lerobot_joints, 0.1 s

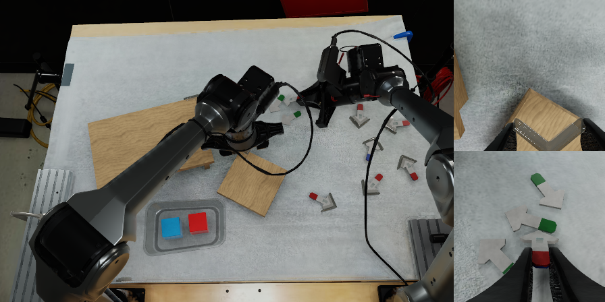R joints 7 117 -74 28 -43 -71, 451 -117 41, 22 71 -67, 96 -29 1, 12. L joints -38 102 -83 66 0 -56, 309 24 106, 12 -12 -99, 14 -98 14, 44. Camera 18 48 837, 36 2 -93, -1 -100 -2
{"right_j1.pos": 7.2, "right_j2.pos": 116.7, "right_j3.pos": -74.4, "right_j4.pos": 28.3, "right_j5.pos": -43.2, "right_j6.pos": -71.4, "right_grip.pos": 12, "left_j1.pos": -38.2, "left_j2.pos": 102.5, "left_j3.pos": -82.5, "left_j4.pos": 66.3, "left_j5.pos": 0.3, "left_j6.pos": -56.3, "left_grip.pos": 44}

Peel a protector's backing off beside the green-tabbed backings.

{"right_j1.pos": 7.2, "right_j2.pos": 116.7, "right_j3.pos": -74.4, "right_j4.pos": 28.3, "right_j5.pos": -43.2, "right_j6.pos": -71.4, "right_grip.pos": 0, "left_j1.pos": -38.7, "left_j2.pos": 101.1, "left_j3.pos": -81.4, "left_j4.pos": 68.1, "left_j5.pos": -0.6, "left_j6.pos": -68.5, "left_grip.pos": 0}
